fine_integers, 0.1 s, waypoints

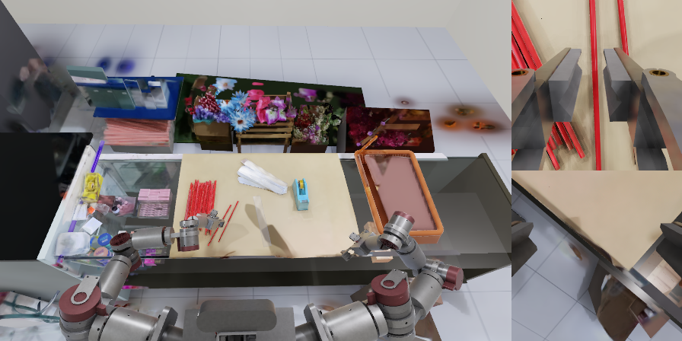R 316 -460 138, 30 2 -96, 64 -74 18, 82. L 481 116 46, 42 -23 -88, -47 -88 0, 16. Camera -83 -20 1325, 55 -3 -83, -2 -100 2
31568,-45987,13810,28211,10871,4388,8209,48057,11615,4585,28451,-7116,7136,1644

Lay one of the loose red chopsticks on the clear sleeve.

31550,-45969,13812,28197,10899,4392,8209,48057,11615,4185,28454,-7086,7161,1718
